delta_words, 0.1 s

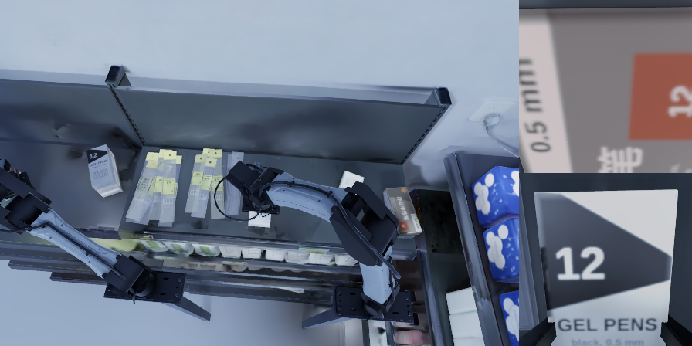R 16 895 368, -2 97 25, 100 4 -6, 58. L -744 926 398, -4 100 6, 87 0 49, 91. Camera 930, 1 88 47, 100 -1 0

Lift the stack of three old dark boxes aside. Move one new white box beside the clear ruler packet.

R right 10 down 18 near 5 tipnear 1 cw 1 tipright 3 close 19 L right 4 near 1 tipnear 1 tipright 1 open 1
